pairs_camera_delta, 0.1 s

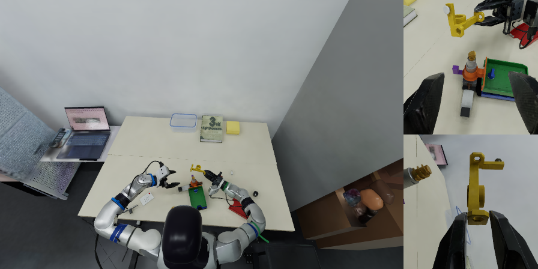R 20 209 917, -82 -51 26, 26 -74 -62, 18. L -131 221 851, 81 4 59, 39 72 -57, 59. Camera 1021, -2 -62 -79

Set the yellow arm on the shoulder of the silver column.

R: position x=-5 y=+1 z=-8 rotation rx=+7.1 ry=-0.4 rz=-8.8 grip=-18 | L: position x=+0 y=+0 z=+0 rotation rx=+0.1 ry=+0.0 rz=-0.1 grip=+1
